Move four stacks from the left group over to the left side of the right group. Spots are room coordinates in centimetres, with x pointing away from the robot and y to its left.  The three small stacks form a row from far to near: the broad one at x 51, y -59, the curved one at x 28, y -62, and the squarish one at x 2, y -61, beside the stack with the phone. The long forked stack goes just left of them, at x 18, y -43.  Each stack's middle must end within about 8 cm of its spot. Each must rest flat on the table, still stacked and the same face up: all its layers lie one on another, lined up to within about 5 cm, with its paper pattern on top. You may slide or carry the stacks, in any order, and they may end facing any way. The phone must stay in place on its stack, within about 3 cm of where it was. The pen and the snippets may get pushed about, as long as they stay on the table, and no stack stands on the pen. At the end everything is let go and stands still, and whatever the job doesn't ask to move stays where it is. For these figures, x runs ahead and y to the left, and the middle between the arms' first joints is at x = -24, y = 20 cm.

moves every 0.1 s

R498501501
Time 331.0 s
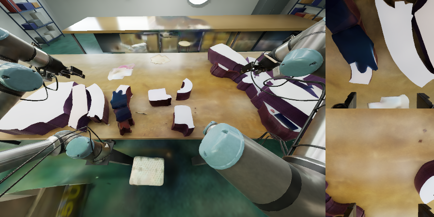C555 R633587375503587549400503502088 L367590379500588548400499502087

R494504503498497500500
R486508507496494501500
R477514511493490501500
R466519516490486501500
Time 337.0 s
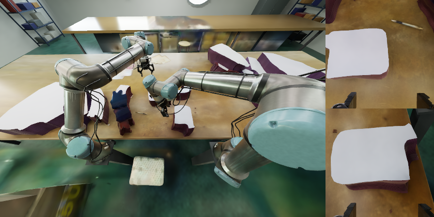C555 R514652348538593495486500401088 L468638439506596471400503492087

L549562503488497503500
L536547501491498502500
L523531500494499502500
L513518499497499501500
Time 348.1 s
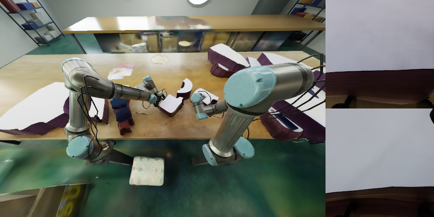C555 R598690390544583535562500422088 L503691390542583464436500423087

R516501520 L521500485500494500500
R516501520 L521500485500493500500
R516501521 L521500485500493500500
R516501521 L521499485500493500500
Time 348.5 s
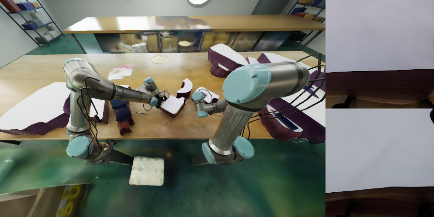C555 R601690394544583535562500422088 L507691387544583466439500420087

R515500520 L521499485500494500500
R515500520 L522499486500494500500
R515500520 L522500487500494500500
R515500521 L523500488500494499500
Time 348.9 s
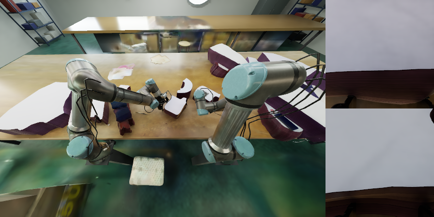C555 R605690399544583535562500422088 L513690383546583469444500417087

R515501521 L523500488500494499500
R515501521 L523501488500494500500
R515501521 L523502488500494500500
R515500521 L523502488500494500500
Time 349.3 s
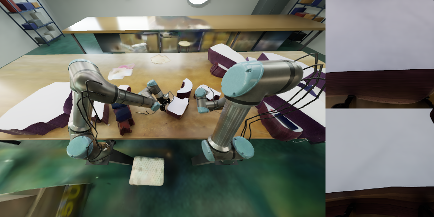C555 R608690403544583535562500422088 L517690381548583471448500415087

R515500521500501500500 L523502488500494500500
R515500521 L523502488500495500500
R515501521500502500500 L522502489500495500500
R515501521 L522502489499495500500
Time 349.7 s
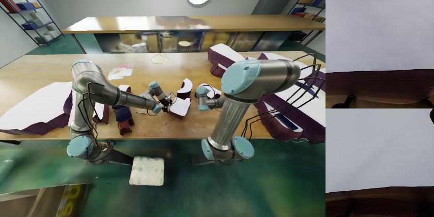C555 R612690409544583535562500421088 L523690378549583474453500412087

R514501521 L523501490499495500500
R514501521500502500500 L520501492500496500500
R514501521 L516501493
R514501521499503500500 L513502494
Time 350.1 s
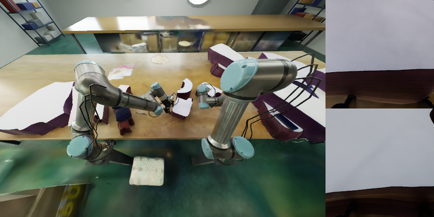C555 R615690413544583534561501421088 L527690376550583475456500410087

R515501521 L505500498
R515501521 L498499501
R515501520500503500500 L491497504
R515501520 L486496507
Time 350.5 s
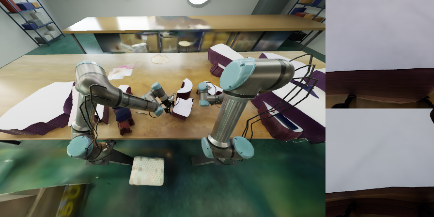C555 R619690418545583533559500419088 L528690375550583476456500410087

R515501520500503500500 L486490507500500501500
R515501520500503500500 L488485505
R515501521500503500500 L491481503501500503500
R515501521500503500500 L493479502501500503500
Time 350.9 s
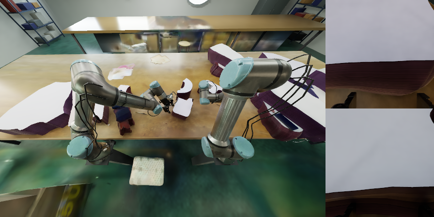C555 R623690423546583532557500418088 L525687377549584476456500410087

R515501521500503500500 L495477502501500504500
R515501520500504500500 L496476502502500504500
R515501520500504500500 L497476502502500504500
R516501520500504499500 L497476502502501504500
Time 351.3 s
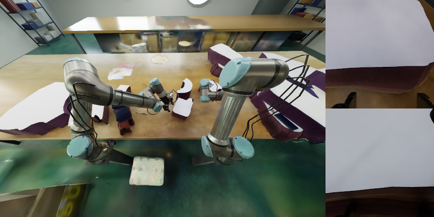C555 R626690428547583531555501416088 L524681378547586477457500410087

R516501520500504499500 L497476502502501504500
R516501520500504499500 L497475502502501504500
R517501519499504500500 L497475501502500503500
R517501519499504500500 L497475501502500503500
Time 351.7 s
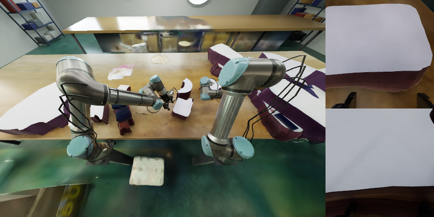C555 R629690432548583530552500415088 L523676378544587478456500410087

R517501519499504500500 L497475501502500503500
R517501519500504500500 L497475501501500504500
R517501519500504500500 L497475501501500504500
R517501519500504500500 L497475501501500504500
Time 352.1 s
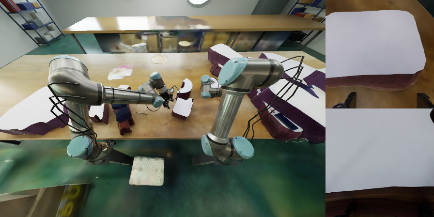C555 R634690437549583528549500413088 L522670378541589480456500410087

R517501519500504500500 L497475501502500504500
R517501518500504500500 L497475501502500504500
R518501518500504500500 L497476501502500504500
R518501517500504500500 L497476501502500503500
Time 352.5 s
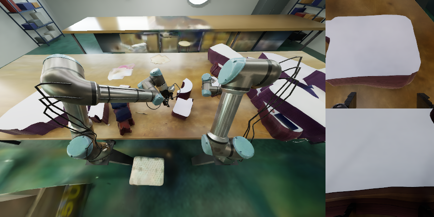C555 R637690442549583526547500411088 L521664379538590481456500410087

R518501517500505500500 L497475502502500503500
R518501517500505500500 L497475502502500503500
R518501518500505500500 L497475502502500504500
R519501518500505500500 L497475501502500504500
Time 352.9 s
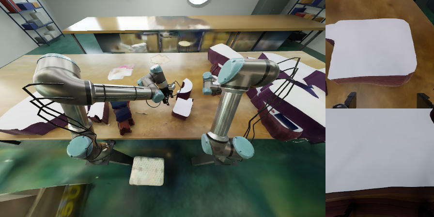C555 R641690445550583525544500410088 L520659379536592483456500410087

R519501517500504500500 L498481501501500503500
R520501516500504500500 L499487500
R520501516499505500500 L499492500
R521501515499505500500 L500495500
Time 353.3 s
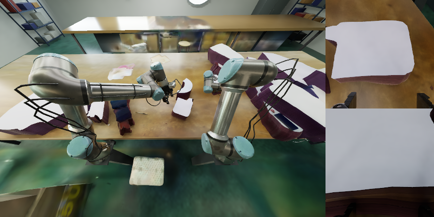C555 R646690450551583523540500408088 L520654380534593483456500410087

R521501515499505500500 L500497500
R521501515500505499500 L501498500
R521501515500505499500 L501499500
R521501515500505499500 L500499500
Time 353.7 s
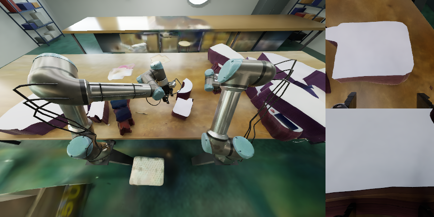C555 R651690453552583520536500407088 L520653380534593483456500410087

R521501514500505500500
R522501513500505500500
R522501512500505500500
R523501512500504500500
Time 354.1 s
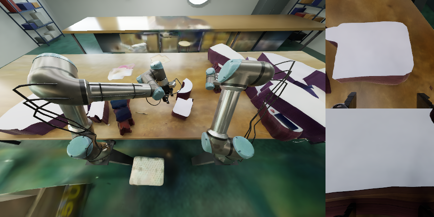C555 R656690456553583518532500405088 L520653380534593483456500410087

R523502512500504500500
R523502512500504500500
R523502512500505500500
R523501511500505500500
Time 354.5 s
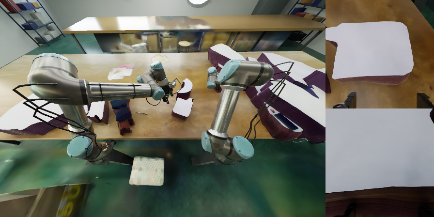C555 R661690459553583517529500404088 L520653380534593483456500410087

R524501510499504500500
R525501509499504500500
R525501508499504500500
R525502507500504500500
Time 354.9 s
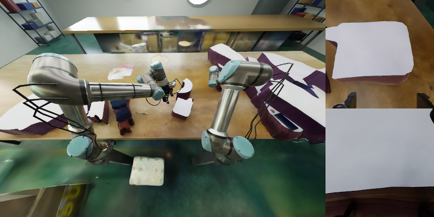C555 R667690462554583515526500403088 L520653380534593483456500410087

R525502507500504500500
R525502507500503500500
R525502507500503500500
R525502507500503500500
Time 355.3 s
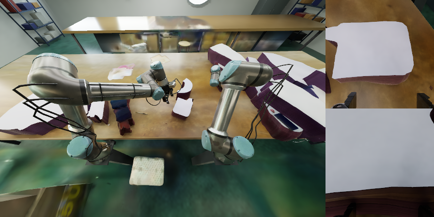C555 R672690463554583513524500403088 L520653380534593483456500410087

R523502506
R522502505
R517502503
R514502502
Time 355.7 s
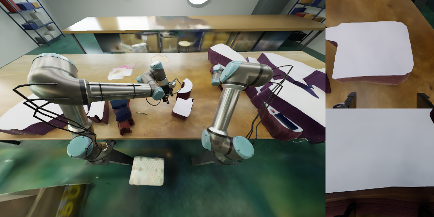C555 R677690464554583513522500402088 L520653380534593483456500410087

R505500500
R498499499
R490497498
R485496496
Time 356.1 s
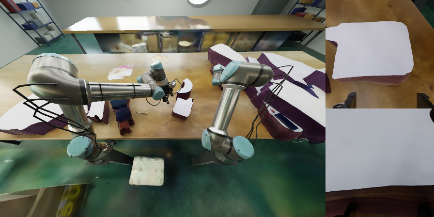C555 R678690464554583512522500402088 L520653380534593483456500410087

R485490497499501501500
R488485497
R491481498499501502500
R493477498499500503500
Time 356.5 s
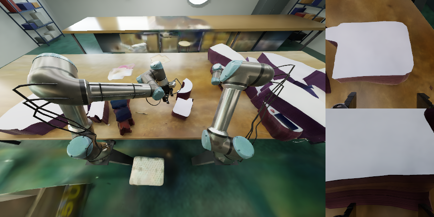C555 R675688463554583511521500402088 L520653380534593483456500410087

R494475499499500504500
R495475500499500504500
R495475500499500504500
R496475500500500504500
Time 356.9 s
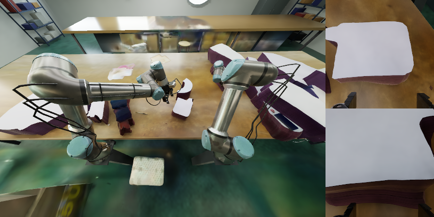C555 R673683463551585511521499402088 L520653380534593483456500410087

R496475499500500504500
R497474499500500504500
R497474499499500504500
R497474499499500504500
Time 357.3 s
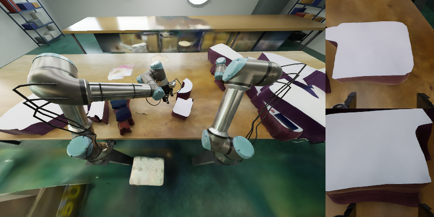C555 R672677463548587510521500402088 L520653380534593483456500410087

R497474500499500504500
R497474500499500504500
R497474500499500504500
R497475499499500504500
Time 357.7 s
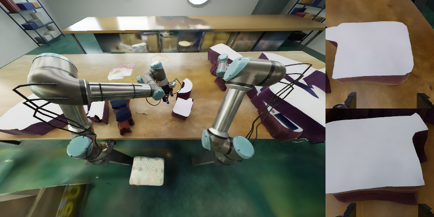C555 R671670463545589509521500402088 L520653380534593483456500410087

R497480499
R497481499
R498482500500500503500
R498482500
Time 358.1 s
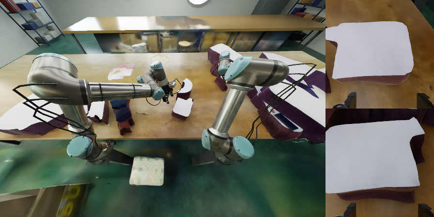C555 R670665463543590509521499402088 L520653380534593483456500410087

R498483500
R498483500500500503500
R498484500
R499486500
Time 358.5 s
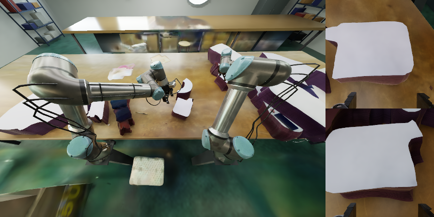C555 R670662463541591509522500402088 L520653380534593483456500410087

R499487500500500502500
R499488500
R499489500499500502500
R499490500
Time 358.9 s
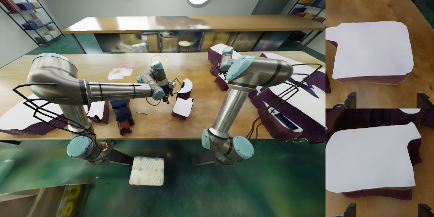C555 R669659463539591509522500402088 L520653380534593483456500410087

R499491500
R499491500
R500492500
R500493500
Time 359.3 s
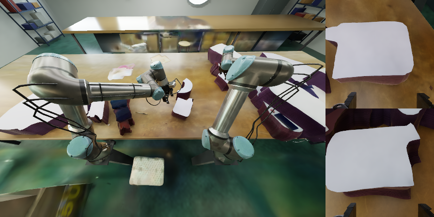C555 R669657462539592508522499402088 L520653380534593483456500410087

R500493500500501501500
R500494500
R500494500
R500495500
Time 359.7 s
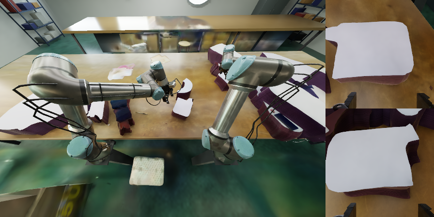C555 R669656462538592508521499402088 L520653380534593483456500410087

R500495500
R500495500
R500494500500500501500
R500494500
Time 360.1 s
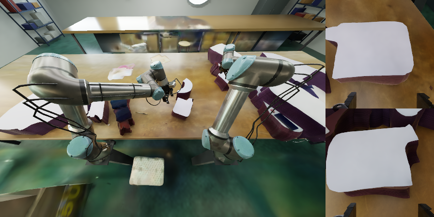C555 R669655462538592508521499402088 L520653380534593483456500410087

R500495500
R500495500
R500496500
R500496500
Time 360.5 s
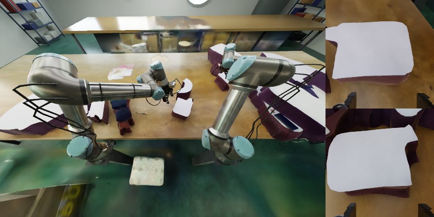C555 R669654462537593508521500402088 L520653380534593483456500410087

R500497501
R500497501
R500498501
hold
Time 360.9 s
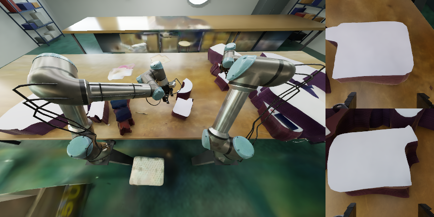C555 R669654462537593508521500402088 L520653380534593483457500410087

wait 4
L499500499
L496499499500497501500
L491498498499494503500
L484497497497489504500
L477496495496484506500
L470495493495479508500
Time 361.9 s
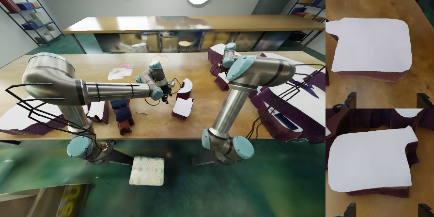C555 R669653463537593508521500402088 L516653379532593484464497407087

L463495492494475509500
L457494491494471510500
L451494490493467511500
L446494489493464512500
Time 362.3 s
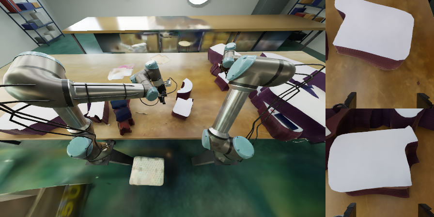C555 R669653463537593508521500402088 L507651377528595487487490401087

L441494488493461513500
L437495487494458513500
L434496486494457513500
L432497485495455513500
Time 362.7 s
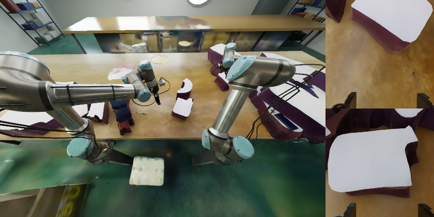C555 R669653462537593508521500402088 L492650374521597490522485404087

L431498484495455513500
L431500484496454513500
L431501484497455512500
L432502484498455512500
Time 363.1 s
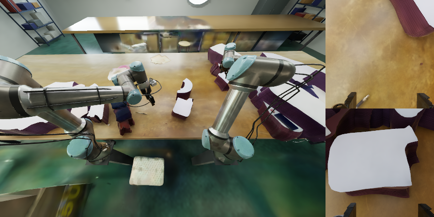C555 R669654462537593508521500402088 L475649370514599493558487419087

L434503484499457511500
L437504484500459510500
L440505485500461509500
L444505486501464508500
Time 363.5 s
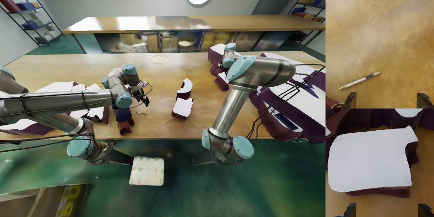C555 R669654462537593508521500402088 L462650367508600496580492441087

L449505487501467507500
L455505489501471506500
L462505491501476506500
L470504493501481505500
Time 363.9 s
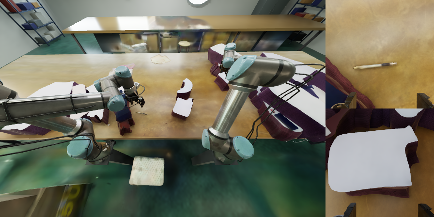C555 R669654462537593508521500402088 L450651364503600499593497465087

L478503495501486503500
L486502496501491502500
L492501498500495501500
L496501499
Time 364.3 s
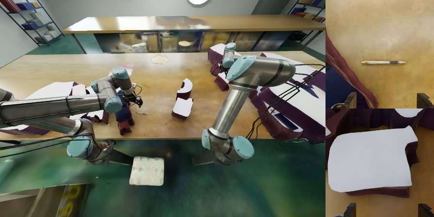C555 R669654462537593508521500402088 L445652363500600500597500475087

L498501499
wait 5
R496500501
R483501504500501501500
R464501507500503502500
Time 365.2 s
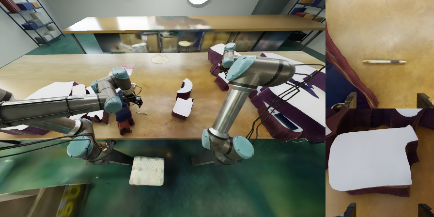C555 R667653463537593508521500402088 L445652363500600499597500476087

R440502511500506504500
R415504514500509504500
R392505513500511505500
R372505510500513504500
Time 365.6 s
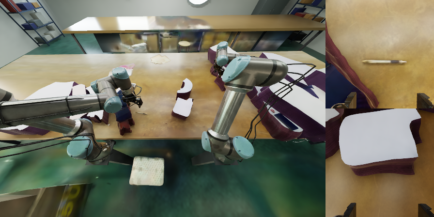C555 R652654466535594506516501401088 L445652363500600499597500476087

R397504506499510503500
R386504501499512503500
R376504495499513502500
R360503487498515501500
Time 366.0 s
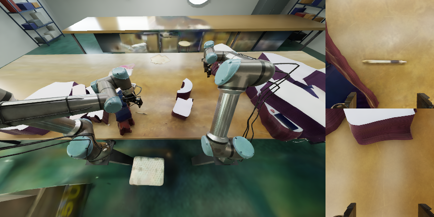C555 R625654467532595503506501400088 L445652363500600499597500476087

R387503487499512500500
R381502479498512499500
R379501472499513498500
R372500464499514497500
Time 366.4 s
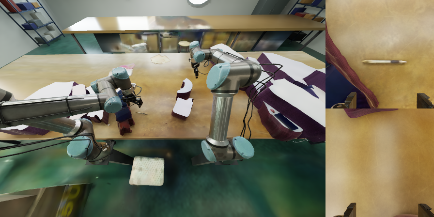C555 R590654463532595497493500400088 L445652363500600499597500476087

R399500470499511498500
R402499465499511497500
R410499464499510497500
R414499462500509496500
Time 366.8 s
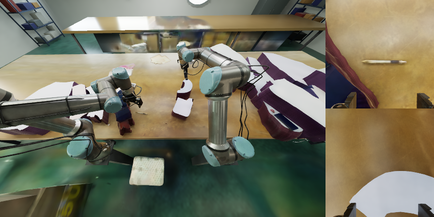C555 R565654455534594494484499401088 L445652363500600500597500476087

R424499464500508496500
R442499471500506497500
R463500480500504498500
R479501489500503498500
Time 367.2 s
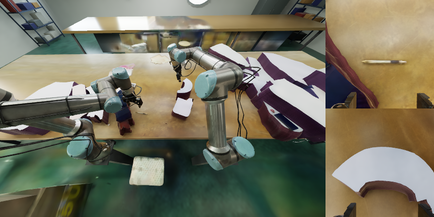C555 R550653448536593492478500402088 L445652363500600500597500476087

R489501494
R495502498
R498502499
hold
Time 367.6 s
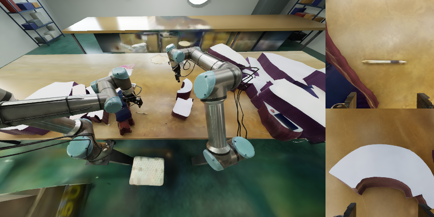C555 R548653447537593491477500403088 L445652363500600500597500476087

hold
hold
hold
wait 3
R501505500499500496500 L501505501500500500491
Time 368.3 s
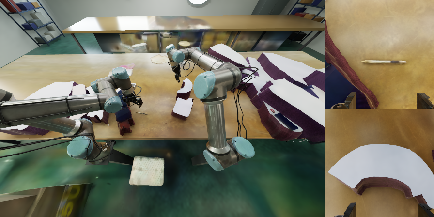C555 R548654447537592491477500403088 L445652363500600500597500476087

R502511500498501492500 L502509501500500500491
R503516500497501488500 L504514502500500500491
R503520500497502486492 L504517502
R504521500496502484492 L505519502500501500488
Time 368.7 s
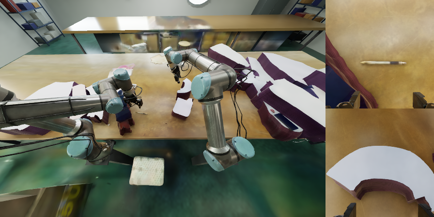C555 R549657447545589489476500403088 L446654364500600500597500476078

R504522500496502483492 L505520503500501500491
R504523500496502484490 L505521502500501500479
R503523500497502486491 L505521502500501500479
R503524500497502487495 L504522502500501500485
